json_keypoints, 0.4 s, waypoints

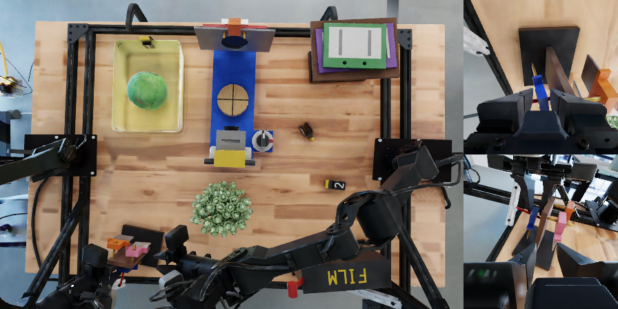R -253 174 132, -5 88 -48, 97 16 19, 24. L -286 288 106, 9 -33 -94, 98 -16 15, 19. Camera -14 -5 737, 3 2 -100, 2 -100 -2
{"right": {"points": [-247.2, 68.7, 189.7, -274.1, 170.4, 127.9, -231.4, 177.2, 136.4]}, "left": {"points": [-297.2, 327.8, 218.8, -266.9, 285.3, 109.0, -305.0, 291.5, 103.1]}}

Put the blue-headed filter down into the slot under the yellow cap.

{"right": {"points": [-247.3, 68.6, 189.5, -274.3, 170.3, 127.7, -231.2, 177.2, 136.2]}, "left": {"points": [-289.4, 326.1, 219.9, -273.4, 286.1, 106.5, -308.0, 291.8, 105.1]}}
